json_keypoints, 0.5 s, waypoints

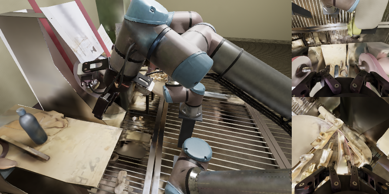R 290 -708 24, 0 0 -100, 66 -75 0, 49. L 327 314 446, 47 1 -88, 2 100 2, 87. Camera 112 627 768, 20 -76 -62, -97 -24 -1
{"right": {"points": [290.1, -707.8, 143.6, 267.2, -682.3, 23.6, 312.4, -733.9, 23.6]}, "left": {"points": [270.7, 312.4, 552.6, 327.8, 367.3, 447.7, 325.5, 259.9, 445.2]}}

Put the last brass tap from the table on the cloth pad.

{"right": {"points": [268.8, -701.8, 243.1, 240.2, -670.0, 123.0, 296.8, -734.5, 123.1]}, "left": {"points": [270.7, 312.5, 552.6, 327.9, 367.4, 447.7, 325.6, 259.9, 445.3]}}
